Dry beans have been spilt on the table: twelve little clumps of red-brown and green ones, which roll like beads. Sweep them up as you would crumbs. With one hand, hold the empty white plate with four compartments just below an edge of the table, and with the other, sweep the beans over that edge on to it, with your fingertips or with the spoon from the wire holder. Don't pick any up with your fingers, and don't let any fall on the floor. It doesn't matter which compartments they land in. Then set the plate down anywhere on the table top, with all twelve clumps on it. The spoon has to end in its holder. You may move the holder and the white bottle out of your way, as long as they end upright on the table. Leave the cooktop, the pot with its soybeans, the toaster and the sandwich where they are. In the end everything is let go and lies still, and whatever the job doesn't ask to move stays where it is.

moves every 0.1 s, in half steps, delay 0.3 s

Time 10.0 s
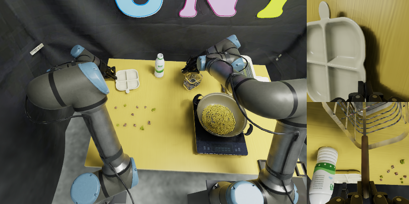C560 R547707424426567490513500401012 L441738434550586507415550487005

R473448481 L480448482502508500495
R473448481 L475452477502508500495
R471448482 L474454473502508500495
R474448483 L473458469500508500495
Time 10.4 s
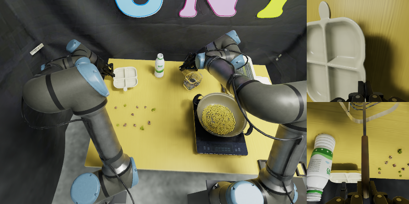C560 R542698421426567490513500401012 L439729432550587505414550490005

R476448485 L473456469500508500495
R477448491 L471456471500508502495
R475446497 L471456471502508502495
R466448503 L471456469502508502495
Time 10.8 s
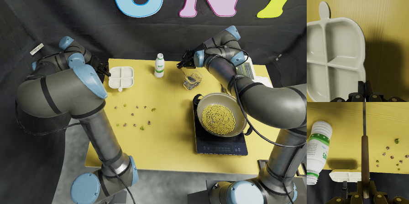C560 R537689418426567490513500401012 L434722427550586503414550494005

R458450505 L471456469502508500495
R448452505 L471458469500508500495
R446452506 L471456471500508500495
R464468502 L482470481
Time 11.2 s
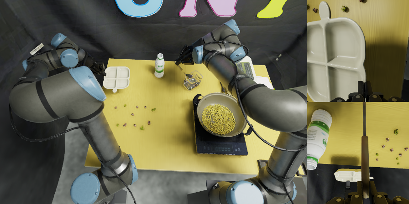C560 R532681418426567490513499401012 L429714422550587501413550499005

R484484501 L492484493
L500496502
hold
hold
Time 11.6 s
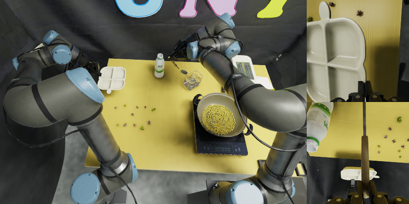C560 R524674419426567490513500401012 L424709417550586498414550502005

hold
hold
R500496500
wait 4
L468514482
L392550435500500502495
L304596362
L346576386
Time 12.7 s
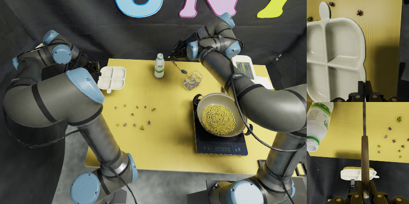C560 R524674419426567490513500401012 L424708417550587498413550502005

L342584348
L352588317
L370578336
L417558362
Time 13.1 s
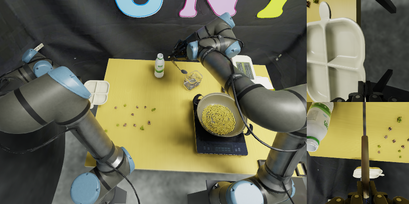C560 R524674419426567490513500401012 L398721399549587499413549502005

L453538406500500498495
L461534416
L491508477
hold
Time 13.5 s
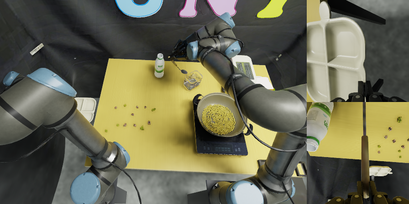C560 R524674419426567490513500401012 L378733372549587499413549502005

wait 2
L500528498
L498578498
L498600498
L500568498
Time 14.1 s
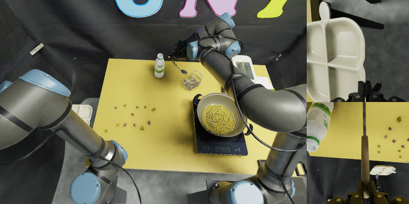C560 R524674419426567490513500401012 L374736365550587499413550502005

L502522500
hold
hold
hold
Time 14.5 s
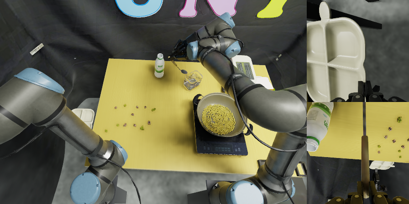C560 R524674419426567490513500401012 L374749365550587499413550502005

L504502499
L504502499
L506502499
L504500501
L506500501
L506498501
L506498499
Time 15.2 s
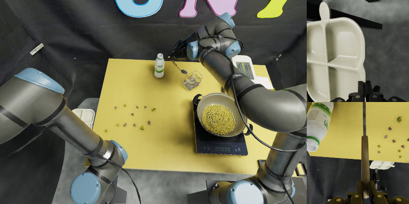C560 R524674419426567490513500401012 L375749365550587498413550502005

L504498501
L504498501
L504498501
L506498501
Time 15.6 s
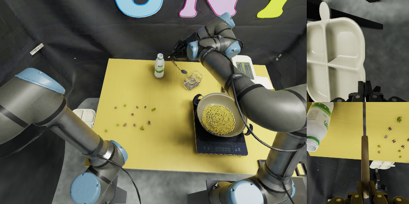C560 R524674419426567490513500401012 L376749365550587498413550502005

L506498501
L506498501
L500500500
hold
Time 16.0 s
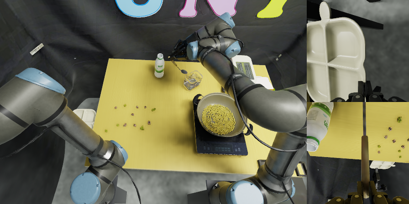C560 R524674419426567490513500401012 L376749365550587498413550502005

L498500500
L496500501
hold
hold
hold
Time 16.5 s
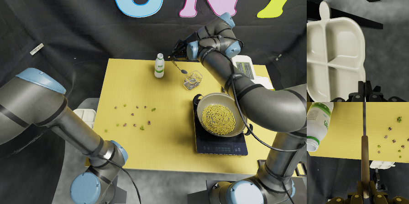C560 R524674419426567490513500401012 L377749365550587498413550502005

hold
R500502498500502498490
R495508495495504497490
R487520488490506494490
R480532484484508491490
R475544477481512486490
R471552471476516483490
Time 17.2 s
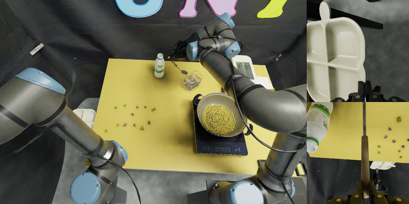C560 R524674418427568491511498401012 L376749365550587499413550502005

R468560466473518479490
R465562461471522478490
R462568457470524474490
R463574451469528470490
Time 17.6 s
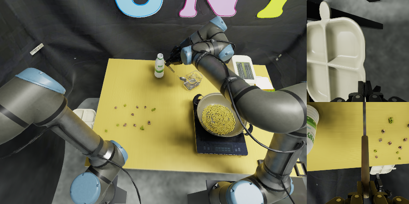C560 R519682414432573487503485401012 L376749365550587499413550502005

R464574448470530468490
R465578444470532468490
R467576444472534465490
R469578441474536465490
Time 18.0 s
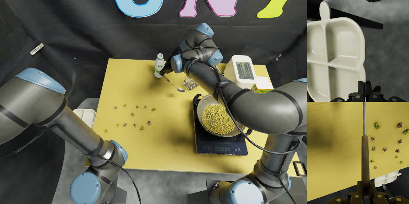C560 R512694406443580483484468407012 L376749365550587499413550502005

R472578438477538462490
R477576440480540463490
R481570441484540463490
R485568442488540464490
